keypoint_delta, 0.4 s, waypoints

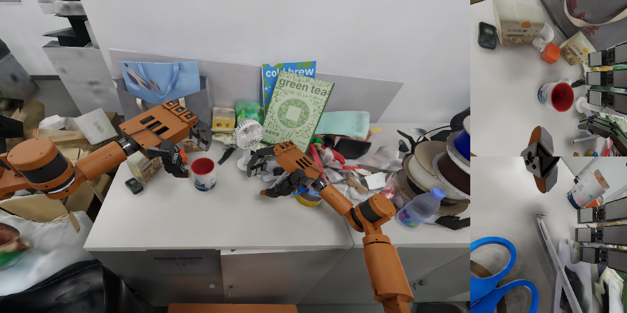R 101 617 459, -50 81 -31, 3 -34 -94, 66, tips -132 -48 136, -169 -123 131, -144 -151 130, -123 -178 113. L -142 493 450, -3 99 -11, -10 10 99, 92, tips -133 47 138, -184 152 124, -160 181 123, -132 205 111. Base. Head 0 46. Camera 664, 1 72 69, 100 -1 0

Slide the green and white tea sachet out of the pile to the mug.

R497500497501498496501501504t500500500i500500500m501500500r500500500 L500500500501500495500501504t500500500i500500500m500500500r499501500 B500500500 E500500
